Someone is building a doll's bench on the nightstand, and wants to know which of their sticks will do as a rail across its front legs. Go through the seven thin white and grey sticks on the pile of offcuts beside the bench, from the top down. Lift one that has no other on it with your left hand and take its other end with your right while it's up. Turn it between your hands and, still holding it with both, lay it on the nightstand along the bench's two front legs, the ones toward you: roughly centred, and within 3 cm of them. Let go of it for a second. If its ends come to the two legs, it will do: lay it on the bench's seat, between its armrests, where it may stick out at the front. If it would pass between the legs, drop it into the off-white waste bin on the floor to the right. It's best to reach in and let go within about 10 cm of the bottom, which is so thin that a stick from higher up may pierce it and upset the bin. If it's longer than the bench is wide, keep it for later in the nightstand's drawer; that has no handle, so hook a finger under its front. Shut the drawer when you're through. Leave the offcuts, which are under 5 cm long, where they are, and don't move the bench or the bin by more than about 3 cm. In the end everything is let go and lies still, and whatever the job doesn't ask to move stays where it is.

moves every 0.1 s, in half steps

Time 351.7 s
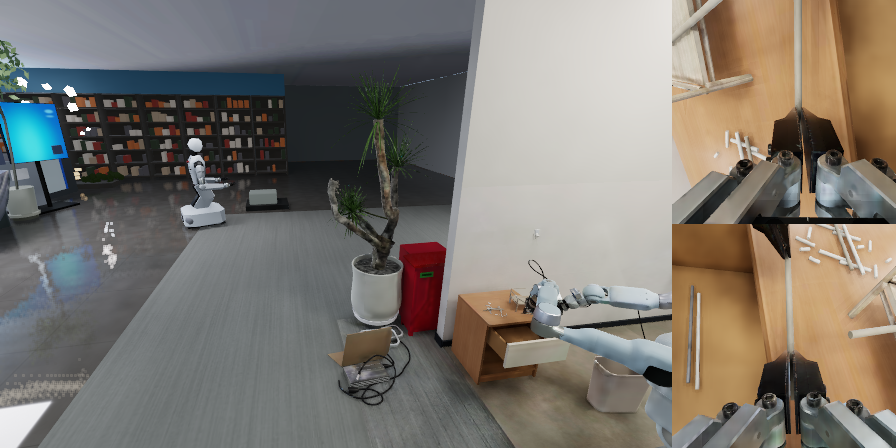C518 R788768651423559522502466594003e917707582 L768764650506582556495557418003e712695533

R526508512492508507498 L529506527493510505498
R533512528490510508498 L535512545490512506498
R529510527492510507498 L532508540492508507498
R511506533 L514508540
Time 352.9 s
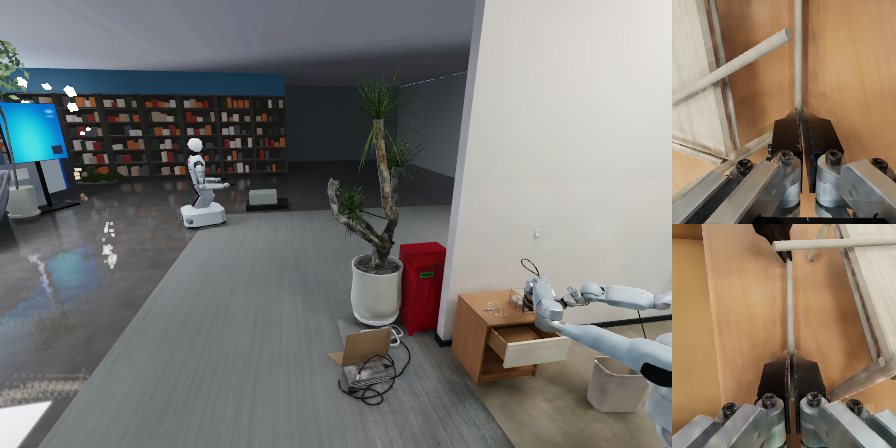C518 R795774663427564524506471595003e914709583 L775772664515584552492553415003e723699545

R499502496499500484498 L498516500499500484498
R497502497499498484498 L498516500499500484498
R497502497499498485498 L498514500499500487498
R498504498499500487498 L498514500499498487498
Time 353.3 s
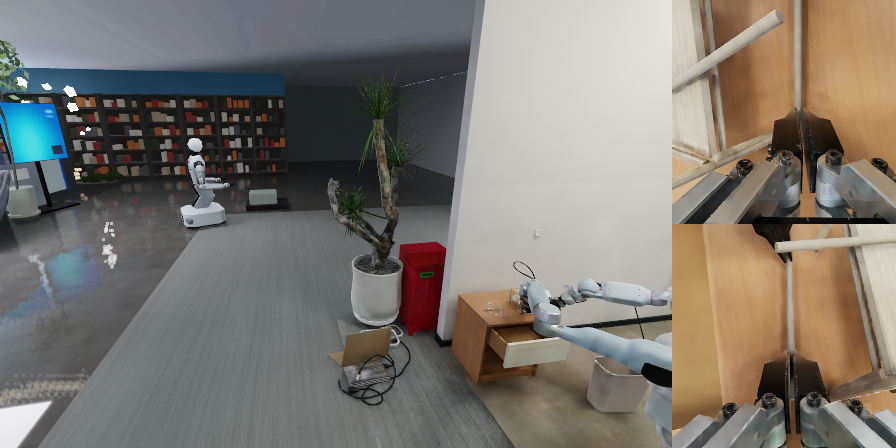C518 R796774663435572524503471596003e910705585 L775774664523583551497553415003e721703543

R498502498499500494498 L498510500500498492498
R498502498 L500506500
R499504496 L500506498
R499504496 L500506498
R499504496 L500506498
R498504498 L500506498
R498502498 L500506498
R498502498 L500506498
R498500498 L500502498498500500515
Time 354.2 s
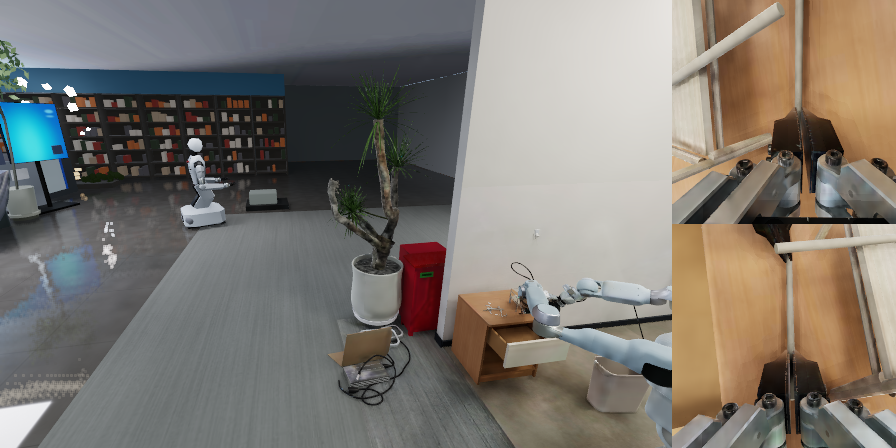C518 R795774663436573524503471596003e909704585 L775774664525582552499553415004e720704542

R498498498 L500498498498500500515
R498498498500500500514 L500496500500500500511
R500496500500500500514 L501496496
R502494502500500500511 L501498496
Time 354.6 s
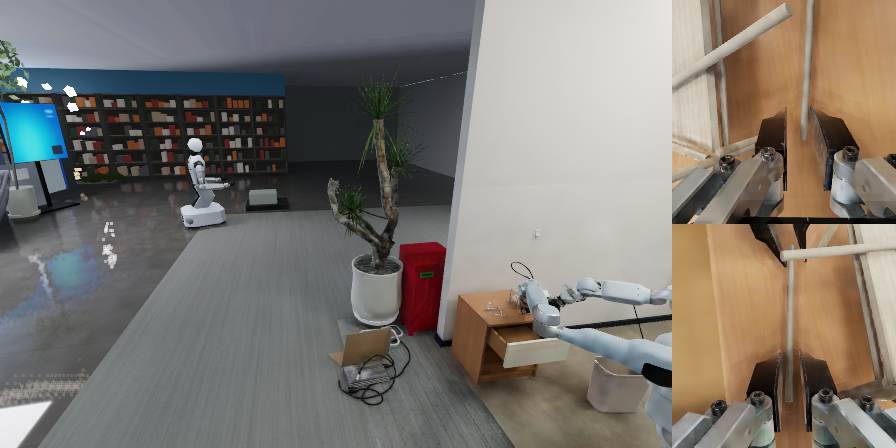C518 R795774663436573524502471596013e909704585 L775773664525582552500554416015e720704542

R502494502500500498505
R503496505
R503496507
R505496507
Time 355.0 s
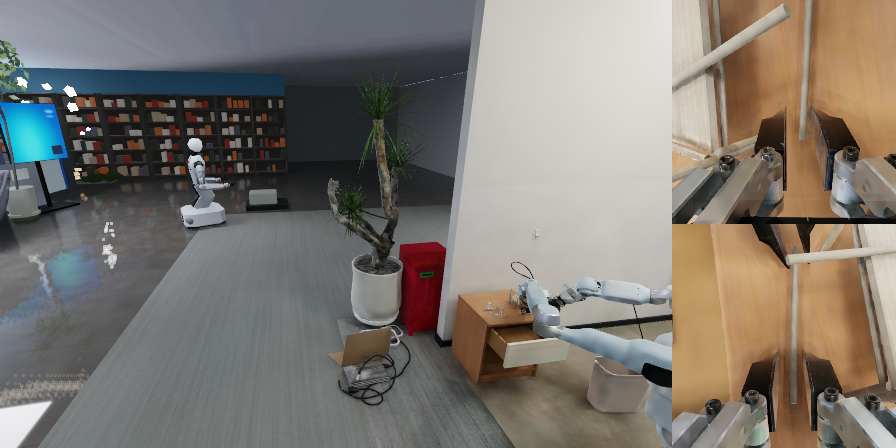C518 R795774662436573523501471596016e909704585 L775773664525582552499554416016e720704542

R505496507
R505496507
R503496507
R503496507
R503496505
R501498504
R499498504
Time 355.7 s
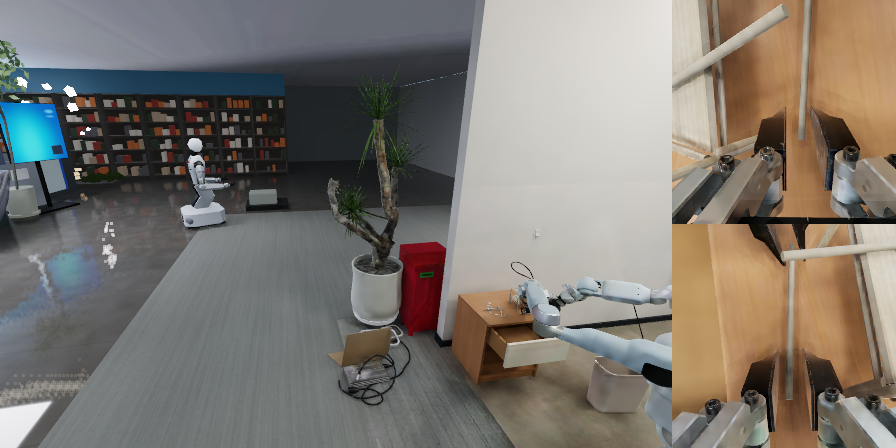C518 R795774663436573524502471596017e909703585 L775773664525582551499553415016e720703542

hold
hold
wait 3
L499496504494500501500
L500490508487500501500
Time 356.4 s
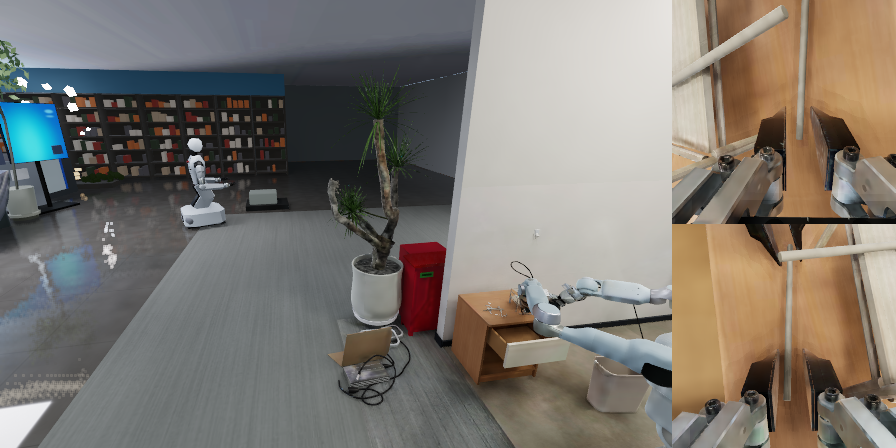C518 R795773663436573524502471596017e909703585 L775773664525584548499550413016e722703544

L500490510482504500500
L496492507477506501500
R502498500500504502500 L489498506475502503500
R502498502500508502500 L490498506475498501500
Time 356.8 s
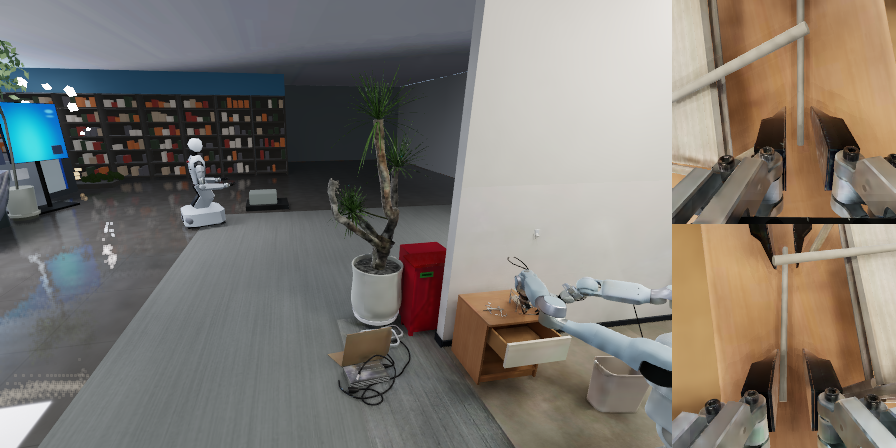C518 R795773664436573525504470595017e909704585 L776772663527591531494534406016e732700552

R501504496 L488504508487496501500
R499506494 L488508510
R501510496 L493516505
R502514498 L496520501
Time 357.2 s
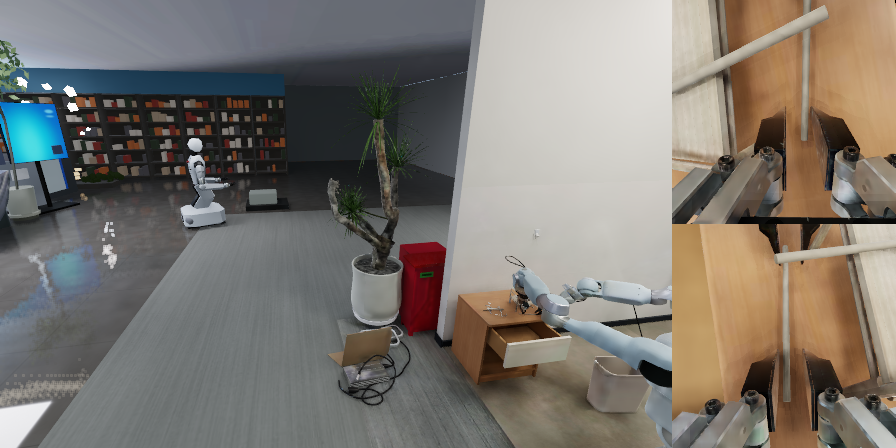C518 R795773663436573526505471595017e910704585 L775773664526592529496531405016e736699555

R502512498498500500495 L498518500
R502510498498500500495 L498512500
R504510499500502500485 L498512500500500500484
R504510499500502500487 L498512498500500500484
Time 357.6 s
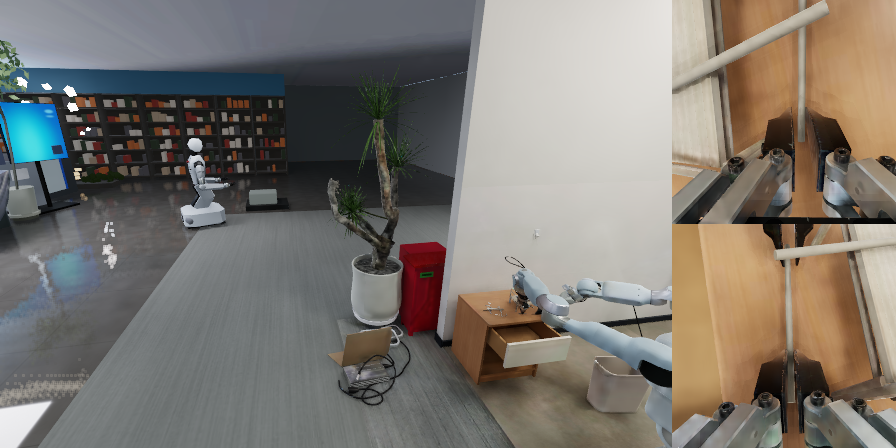C518 R795774663436572526505470595004e910704585 L775774664526592529496531405006e736700555

R503508497498500498494e500492500 L498510498500500500492
R503506497e498490502 L498506500
R503506497 L498506500
R503506497 L498506500
